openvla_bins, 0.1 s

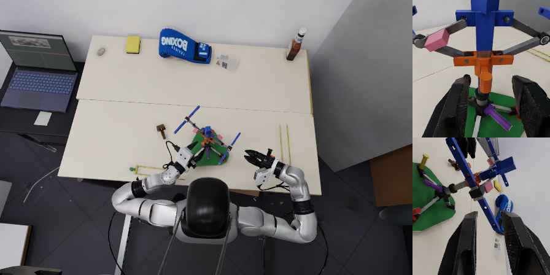R 150 62 856, -83 -38 41, 3 -76 -64, 22. L -26 38 929, 64 -64 43, 76 61 -24, 38. Camera 1079, 1 -33 -94

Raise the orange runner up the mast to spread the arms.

128 128 128 128 128 128 69 128 128 128 128 127 128 120
